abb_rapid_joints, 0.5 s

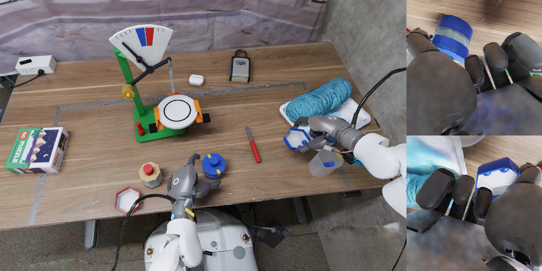R joints -95 -52 26 -122 -26 -6 33, 435 -365 102, 5 20 -98, -96 29 1, 72, tips -54 -124 238, -53 -214 237, -14 -136 142, 7 -136 145, 23 -142 130. L joints 67 26 58 -128 33 57 26, 383 -52 51, 35 -57 -74, 85 52 0, 92, tips -48 114 231, -50 222 232, -12 139 144, 10 141 147, 28 145 133. Camera 98 -4 788, 50 -7 -86, -13 -99 0
T_ROB_R: MoveAbsJ [-94.8,-52.1,26.0,-122.3,-26.5,-6.1,33.0], vmax, fine, tool0;
T_ROB_R: g_MoveTo 72.3;
T_ROB_R: Set_thumb [-54.1,-124.2,237.8];
T_ROB_R: Set_index [-53.1,-213.7,237.5];
T_ROB_R: Set_middle [-14.3,-136.1,142.1];
T_ROB_R: Set_ring [7.4,-135.8,145.2];
T_ROB_R: Set_little [23.1,-141.5,129.8];
T_ROB_L: MoveAbsJ [67.1,26.0,58.0,-127.8,33.3,57.3,26.4], vmax, fine, tool0;
T_ROB_L: g_MoveTo 91.8;
T_ROB_L: Set_thumb [-48.3,113.6,231.4];
T_ROB_L: Set_index [-49.9,222.3,232.0];
T_ROB_L: Set_middle [-12.2,138.8,144.4];
T_ROB_L: Set_ring [10.1,140.6,147.0];
T_ROB_L: Set_little [28.4,144.6,133.1];

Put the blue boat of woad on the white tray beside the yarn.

T_ROB_R: MoveAbsJ [-90.1,-51.4,24.7,-113.3,-26.5,-9.6,31.0], vmax, fine, tool0;
T_ROB_R: g_MoveTo 29.0;
T_ROB_R: Set_thumb [-54.3,-123.8,237.7];
T_ROB_R: Set_index [-52.9,-213.1,237.6];
T_ROB_R: Set_middle [-14.3,-136.2,141.9];
T_ROB_R: Set_little [23.1,-141.6,129.7];
T_ROB_L: g_MoveTo 94.3;
T_ROB_L: Set_thumb [-48.2,114.3,231.6];
T_ROB_L: Set_index [-49.8,222.1,232.1];
T_ROB_L: Set_ring [10.1,140.6,146.9];
